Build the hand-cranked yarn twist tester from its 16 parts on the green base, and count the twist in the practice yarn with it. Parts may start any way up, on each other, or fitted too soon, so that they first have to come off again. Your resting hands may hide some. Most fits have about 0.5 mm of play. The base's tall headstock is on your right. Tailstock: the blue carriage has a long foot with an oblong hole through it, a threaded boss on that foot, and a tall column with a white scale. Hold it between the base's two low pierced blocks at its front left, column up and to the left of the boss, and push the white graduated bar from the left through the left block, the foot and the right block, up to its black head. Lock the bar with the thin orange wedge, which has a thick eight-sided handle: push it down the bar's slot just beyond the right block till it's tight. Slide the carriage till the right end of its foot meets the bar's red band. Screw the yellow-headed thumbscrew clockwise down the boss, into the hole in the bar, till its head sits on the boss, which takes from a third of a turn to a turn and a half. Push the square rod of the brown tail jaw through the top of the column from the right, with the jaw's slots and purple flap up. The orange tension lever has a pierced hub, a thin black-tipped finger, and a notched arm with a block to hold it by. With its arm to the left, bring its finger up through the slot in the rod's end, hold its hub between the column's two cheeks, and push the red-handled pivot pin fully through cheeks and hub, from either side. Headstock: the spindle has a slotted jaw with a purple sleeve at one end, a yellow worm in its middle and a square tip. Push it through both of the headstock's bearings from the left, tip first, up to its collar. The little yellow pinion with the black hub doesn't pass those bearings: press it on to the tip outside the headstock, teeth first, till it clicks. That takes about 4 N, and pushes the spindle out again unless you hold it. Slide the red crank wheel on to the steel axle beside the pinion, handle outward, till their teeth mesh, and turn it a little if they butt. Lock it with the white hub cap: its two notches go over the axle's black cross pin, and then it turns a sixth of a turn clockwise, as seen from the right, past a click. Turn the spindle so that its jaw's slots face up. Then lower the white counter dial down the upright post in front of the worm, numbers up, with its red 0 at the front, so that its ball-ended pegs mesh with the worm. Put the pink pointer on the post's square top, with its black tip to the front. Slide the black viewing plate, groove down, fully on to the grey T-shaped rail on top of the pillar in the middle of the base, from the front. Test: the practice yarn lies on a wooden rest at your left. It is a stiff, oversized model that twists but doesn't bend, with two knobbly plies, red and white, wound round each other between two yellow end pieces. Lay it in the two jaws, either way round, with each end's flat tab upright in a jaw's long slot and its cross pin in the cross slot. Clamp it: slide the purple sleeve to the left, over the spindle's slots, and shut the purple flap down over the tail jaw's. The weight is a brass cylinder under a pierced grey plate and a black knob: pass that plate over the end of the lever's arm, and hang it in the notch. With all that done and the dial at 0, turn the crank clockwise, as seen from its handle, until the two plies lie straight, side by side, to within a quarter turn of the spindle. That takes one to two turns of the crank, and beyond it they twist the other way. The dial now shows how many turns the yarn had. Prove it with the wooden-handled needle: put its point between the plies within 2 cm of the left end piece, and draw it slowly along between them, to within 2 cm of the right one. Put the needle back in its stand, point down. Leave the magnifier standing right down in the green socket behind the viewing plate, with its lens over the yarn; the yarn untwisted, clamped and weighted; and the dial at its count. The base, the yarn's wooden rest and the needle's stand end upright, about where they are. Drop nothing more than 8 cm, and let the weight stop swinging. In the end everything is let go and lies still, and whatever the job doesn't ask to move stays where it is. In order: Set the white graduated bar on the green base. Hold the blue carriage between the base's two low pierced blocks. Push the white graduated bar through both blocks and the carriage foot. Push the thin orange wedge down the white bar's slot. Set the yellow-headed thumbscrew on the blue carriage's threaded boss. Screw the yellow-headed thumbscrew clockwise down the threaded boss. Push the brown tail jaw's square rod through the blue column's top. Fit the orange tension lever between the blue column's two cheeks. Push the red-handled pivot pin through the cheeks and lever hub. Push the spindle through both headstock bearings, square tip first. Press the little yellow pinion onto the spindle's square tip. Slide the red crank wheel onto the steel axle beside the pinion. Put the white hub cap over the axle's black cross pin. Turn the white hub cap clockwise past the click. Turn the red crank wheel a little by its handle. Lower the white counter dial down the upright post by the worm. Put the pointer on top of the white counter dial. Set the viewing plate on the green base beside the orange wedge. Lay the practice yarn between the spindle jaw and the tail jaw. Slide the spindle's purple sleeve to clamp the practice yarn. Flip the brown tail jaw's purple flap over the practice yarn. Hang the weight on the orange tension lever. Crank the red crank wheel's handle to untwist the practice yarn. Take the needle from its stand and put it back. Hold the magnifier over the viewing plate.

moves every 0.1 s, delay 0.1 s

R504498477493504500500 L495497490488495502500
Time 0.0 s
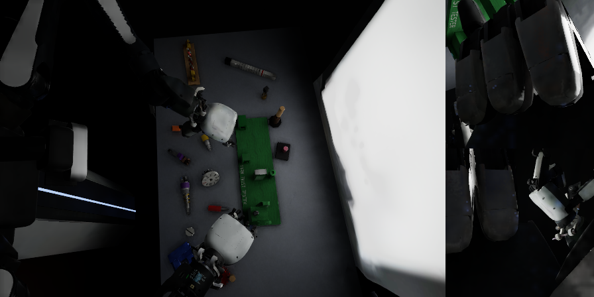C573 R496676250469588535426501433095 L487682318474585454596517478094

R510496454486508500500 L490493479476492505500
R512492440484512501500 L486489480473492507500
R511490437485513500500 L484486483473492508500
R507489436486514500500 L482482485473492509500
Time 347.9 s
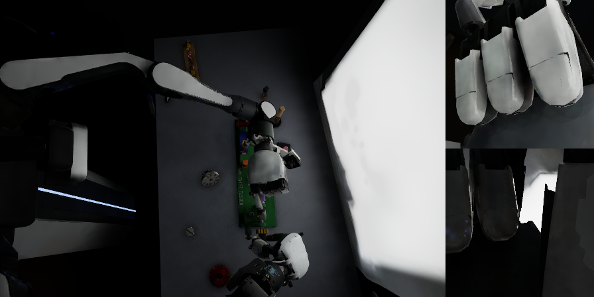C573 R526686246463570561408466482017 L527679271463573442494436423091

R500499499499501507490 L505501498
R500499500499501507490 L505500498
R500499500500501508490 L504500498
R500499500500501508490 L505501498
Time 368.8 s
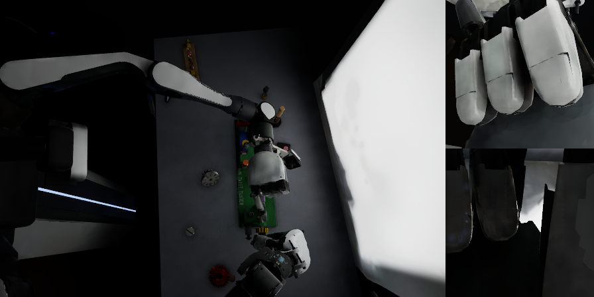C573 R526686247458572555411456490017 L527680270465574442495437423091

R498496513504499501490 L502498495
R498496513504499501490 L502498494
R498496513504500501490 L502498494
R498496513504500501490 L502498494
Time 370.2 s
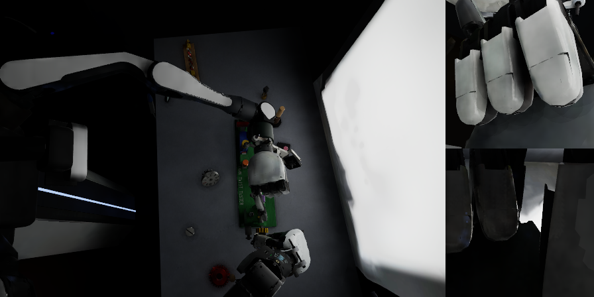C573 R526686247458573554411456491017 L527680270465574442495437423091

R498496515505499500490 L502498495
R498496516504500500490 L502498495
R498496516504500500490 L502498495
R498496516505499501490 L502498495
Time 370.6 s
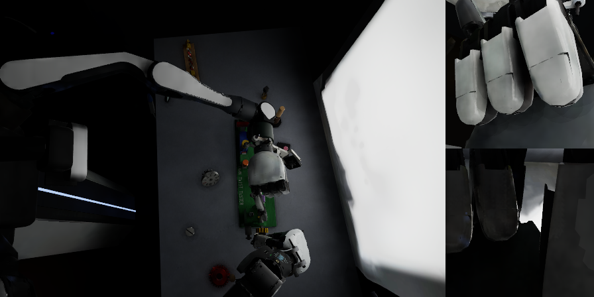C573 R526686247458573554411456491017 L527680270465574442495437423091

R498496516505499501490 L502498495
R498496516505499500490 L502498495
R498496516505499500490 L502498495
R497496516505499500490 L502498495
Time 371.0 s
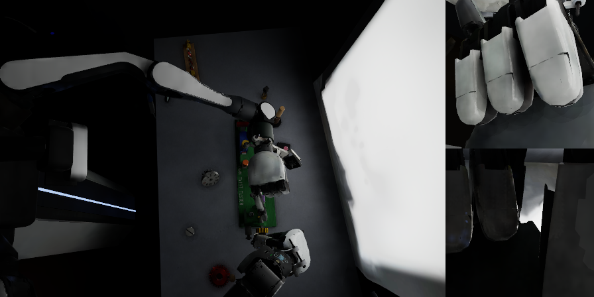C573 R526686247458573554411456491017 L528680270465574442495437423091

R497496516505499500490 L502498494
R498496516505499500490 L502498495
R498496516505500501490 L502498495
R497495516505500501490 L502498495
R497495517505499500490 L502498494
R497495518505499500490 L502498494
R497494519505500501490 L502498494
R497495519505500501490 L502498494
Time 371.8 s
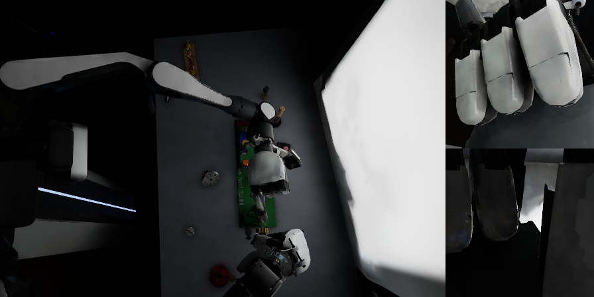C573 R526686247458573554411456491017 L528680270465574442495437423091

R497495520505499501490 L502498495
R497495520506499501490 L502498495
R497494521506499500490 L502498495
R497494521506499500490 L502498495
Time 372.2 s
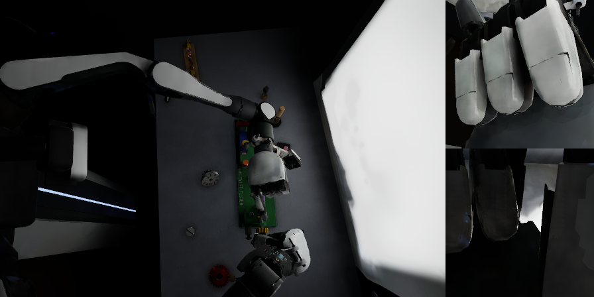C573 R526686247458574553411456491017 L528680270465574442495437423091

R497495521506499501490 L502498495
R497495522506499501490 L502498495
R497494522506499500490 L502498495
R497494522506499500490 L502498494
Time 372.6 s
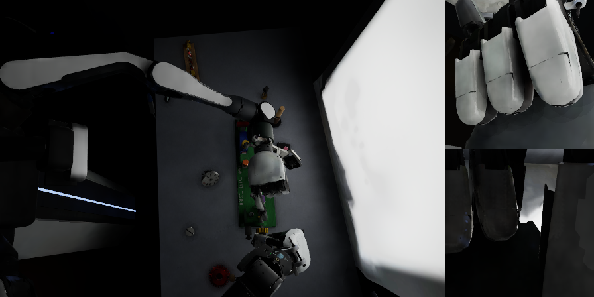C573 R526686247458574553411456492017 L528680270465574442495437423091

R497495523506499501490 L502498494
R497495523507499501490 L502498494
R497494524507499500490 L502498495
R497494524507499500490 L502498495
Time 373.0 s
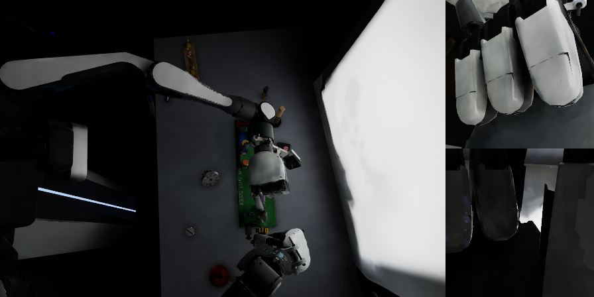C573 R526686247458574553411455492017 L528680270465574442495437423091

R497494524507499500490 L502498495
R497494524507499500490 L502498494
R497494524507499501490 L502498495
R497494524507498501490 L502498495
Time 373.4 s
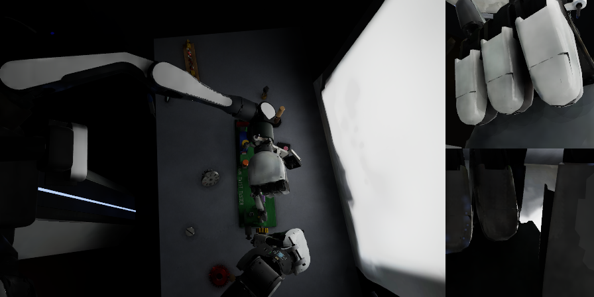C573 R526686247459574553411456493017 L528680270465574442495437423091

R497494525507499500490 L502498495
R497494525507499500490 L502498495
R497494525507498500490 L502498495
R497494525507498500490 L502498495
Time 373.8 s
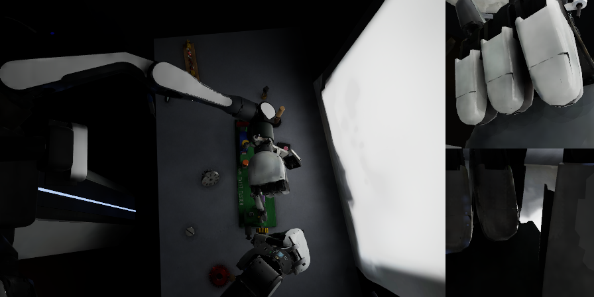C573 R526686247459574552411455493017 L528680270465574442495437423091

R497494526507498500490 L502498494
R497494526508498500490 L502498495
R497494526508498500490 L502498495
R497494526508498500490 L502498495
R497494527508499500490 L502498495
R497494526508498500490 L502498494
R497494526509497500490 L502498494
R497494525510497500490 L502498495
R497494524511497501490 L502498495
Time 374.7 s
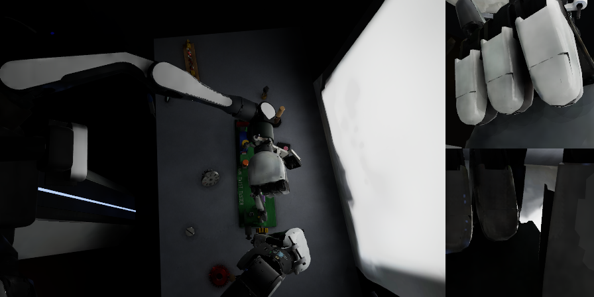C573 R526686247458575552411456492017 L528680270465574442495437423091

R497494524511497501490 L502498495
R497494524510498501490 L502498494
R497494523510499501490 L502498494
R497494522510498501490 L502498494
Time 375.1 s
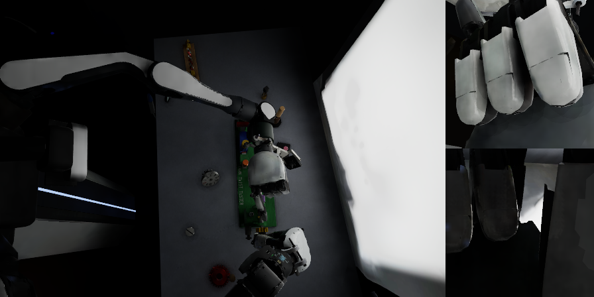C573 R526687248456572554411456487017 L528680270465574442495437423091

R497494520508499501490 L502498495
R497494518507501501490 L501497494
R496494519507500501490 L501497494
R496494518506499501490 L501498494
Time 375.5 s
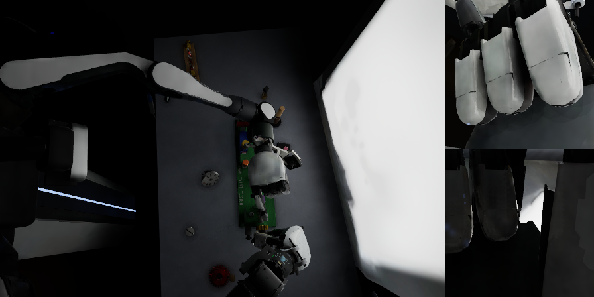C573 R526687249456571555411456485017 L528680270465574442495437423092

R497494518506500501490 L501497494
R497494519506500501490 L501497494
R496494519506500501490 L500497494
R497494519506500501490 L500497494
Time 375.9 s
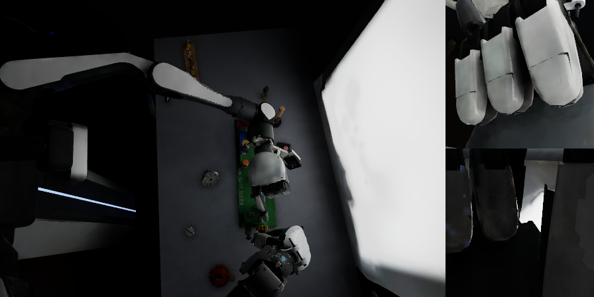C573 R526687249456571555411456485017 L528680270466574442495437422092

R497494519506499500490 L500497495
R497494519506499500490 L500497495
R496494519506499501490 L500497494
R496494519506499501490 L500497495
R497494519506500501490 L500497494
R497494519506500501490 L500497494
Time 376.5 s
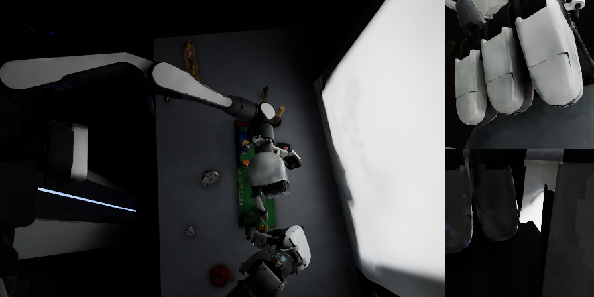C573 R526687249456571555411456485017 L528680270466574442495437422092

R497493519506500501490 L500497495
R496494519506499501490 L500497495
R496494519506499501490 L500497494
R497494519506500501490 L500497494
R497494519506500501490 L500497494
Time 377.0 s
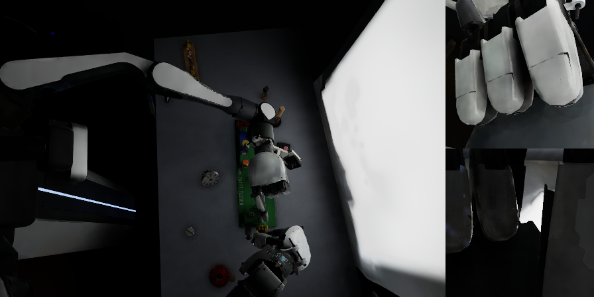C573 R526687249456571555411456485017 L528680270466574442495437422092

R497494519506500501490 L500497494
R497494520506499501490 L500497494
R496494520506499501490 L500497494
R497494517506500500490 L500497497
R497494515506500501490 L500497500
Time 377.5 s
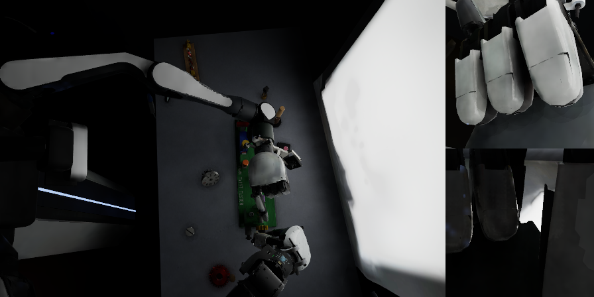C573 R526687249456571555411456485017 L528680270466574442495437422092

R497494516506499501524 L500495507
R497494516506500501524 L500493513
R497494516506500501517 L501494513
R497496512504500500511 L501496511
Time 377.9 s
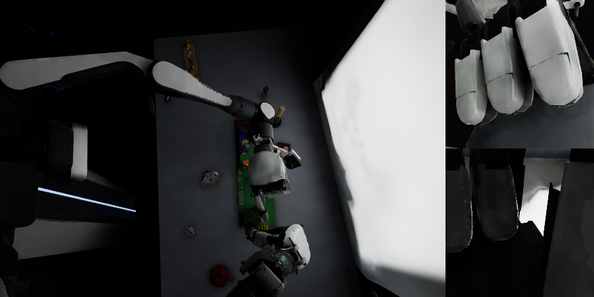C573 R525686250455569557412456484025 L528679270466573441495436423092

R497496512504500500508 L502499511
R498496506504500500506 L502500511
R498496502504499501506 L502500510
R499497499504500501505 L502500510
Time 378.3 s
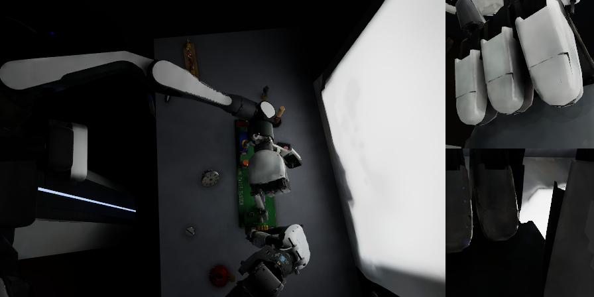C573 R525686250455569557411457483030 L528679270466573441494435424092

R499497500503502501505 L501500508
R499498497502501501505 L502501507
R500498495 L501501504
R500498493
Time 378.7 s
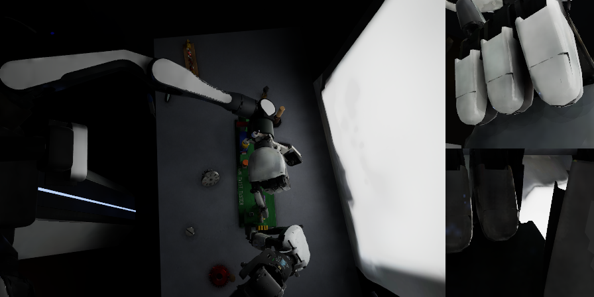C573 R525686250454567558412457480032 L528678272466573441494435424092

R500499491
R500499489
R500499489
R501500490
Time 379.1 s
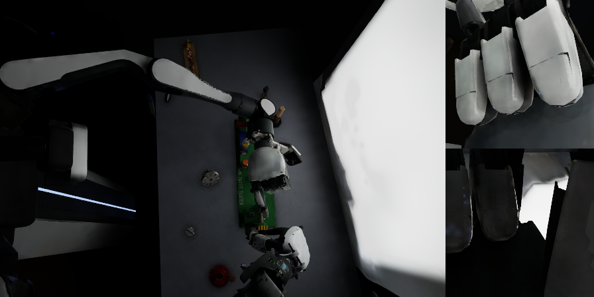C573 R525685249454566560412457480032 L528678272466573441494435424092

R501501491
R501501491
R501500491
R501500491
R501500492
R501500493
R501500494
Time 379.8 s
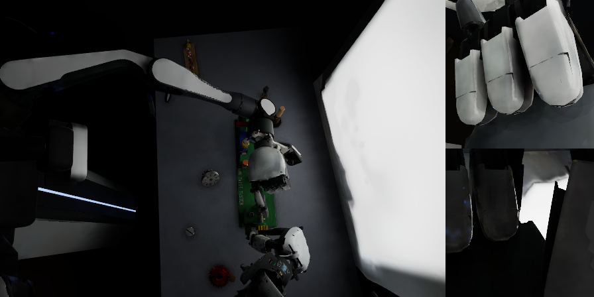C573 R525685249454565560412457480032 L528678272466573441494436424092

R501501495
R501501496
R500501496
R500500498
hold
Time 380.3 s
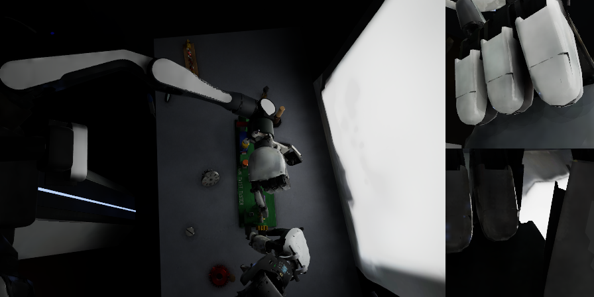C573 R525685249455565561412457480032 L528678272466573441494436424092

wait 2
R502500486 L500490504
R505500473 L500480508
R507505458494498492536 L501467510
R508511447488495483535 L503461509
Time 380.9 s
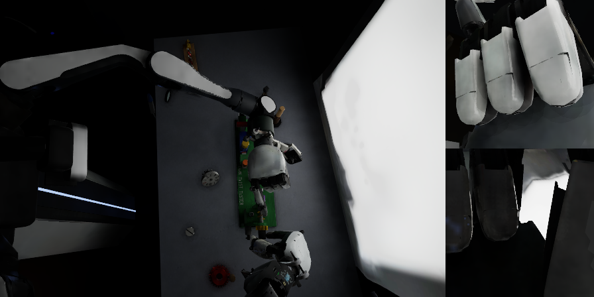C573 R525685244454566559412458478037 L527674273465573442494436423092

R508513451487490479526 L502474506
R507515458485485478515 L501490504
R505515465485482478510 L499501502
R502513471486480480507 L499502500
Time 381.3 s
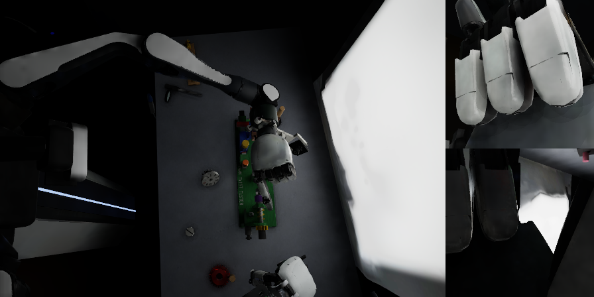C573 R530690224469588535407479470061 L528665276467573440494435424092

R497510478487477482506
R494508482487476482505
R488506490489473485500
R482506495491472487500
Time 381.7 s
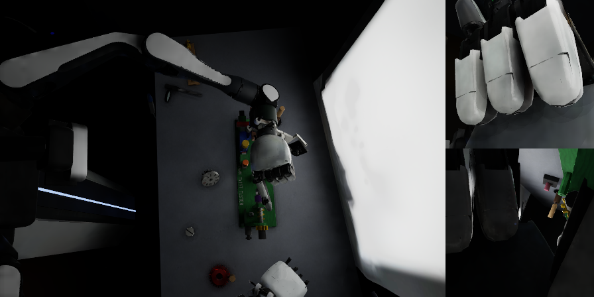C573 R530693215487599507418493443064 L528665276467573441494436424092

R475506500493471490500
R468506503494469492500
R460506506497468494500
R453506508498467497500
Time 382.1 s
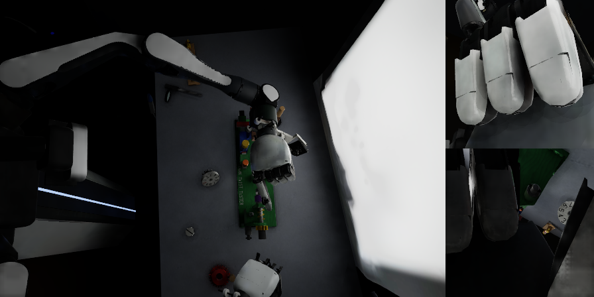C573 R521695215503600493447496415064 L528665276466573441494436424092

R444507508500467500500
R438507508502467503500
R431508504504468507500
R427509500506470510500
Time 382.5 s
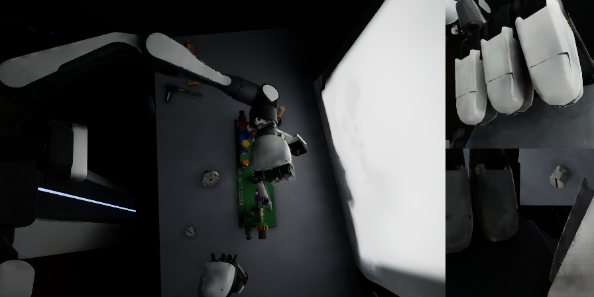C573 R501697217508600494492495400064 L528665276466573441494436424092

R453506499504483508500
R480504499502496505500
R497501502
R496500504
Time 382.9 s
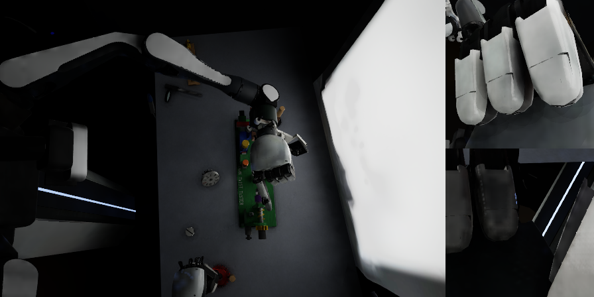C573 R486699217502600498512498401064 L528665276466573441494436424092

R496500504
R497500503
R498500502
R499500502
hold
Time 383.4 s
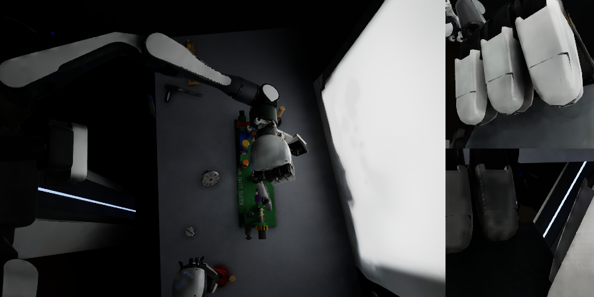C573 R486699217502600499512499401064 L528665276466573441494436424092

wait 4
R514502502500500500506
R527504504500500501506
R536503505501500498505
R528501504501500496500
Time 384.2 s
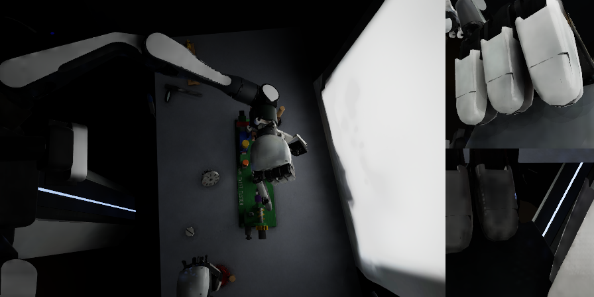C573 R490700218499600499513499401065 L528665276466573441494436424092

R513508503
R504515502
R500517502
R500515500
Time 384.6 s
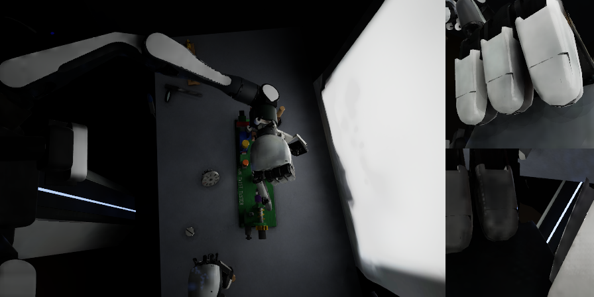C573 R495703219501600500513500401066 L528665276466573441494436424092

R500513499
R500509499
R500508500
R500508499
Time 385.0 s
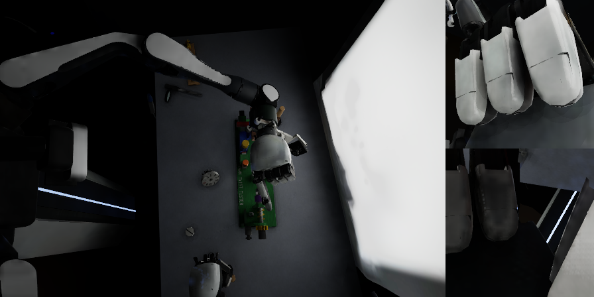C573 R495707219501600500513500401066 L528665276466573441494436424092

R500509499
R500509499
R500506499
R500503499
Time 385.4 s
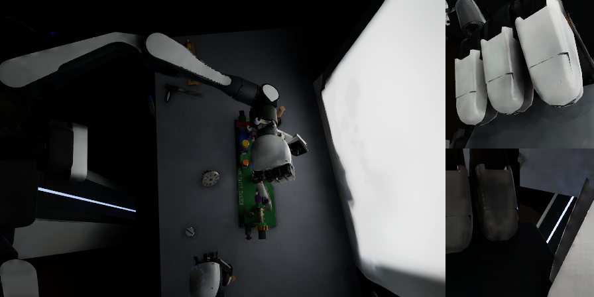C573 R495709219501600500513500401066 L528665276466573441494436424092

hold
R501501498
R501501498
hold
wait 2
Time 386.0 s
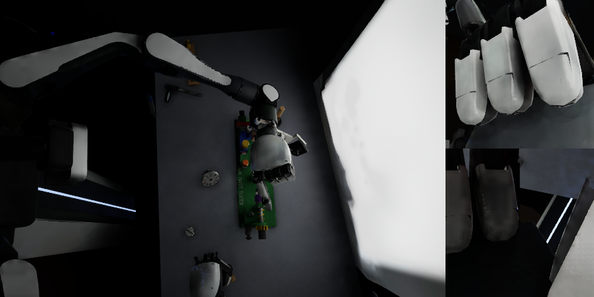C573 R495710219501600500513500401066 L528665276466573441494436424092

hold
R501500500500500500460
R500500500500500500460
R500500500500500500460
R500500500500500501460
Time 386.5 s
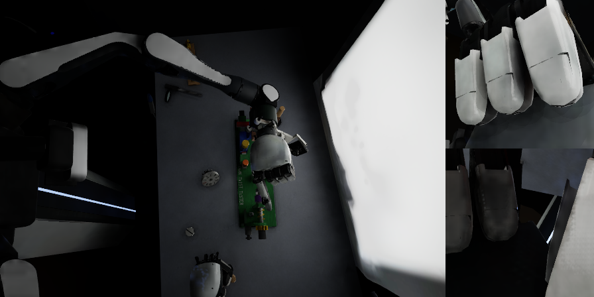C573 R495710219501600500513500401046 L528665276466573441494436424092

R500500500500500501460
R501500500500500500460
hold
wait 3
R500487500 L516508496506496493500
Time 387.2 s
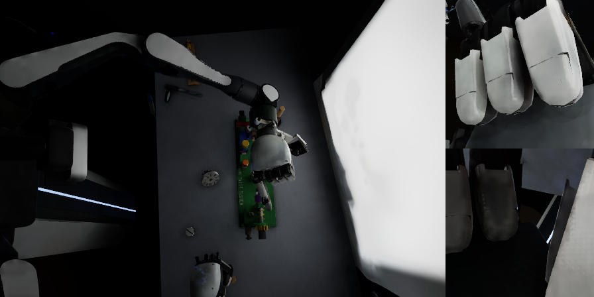C573 R495710219501600501513501401045 L528665276466573441494436424092

R500474500 L532517493512492486500
R505468501503507506461 L537519490516490483500
R510467504507513511461 L533515488516490482500
R514475505510518514461 L534516487515490483500
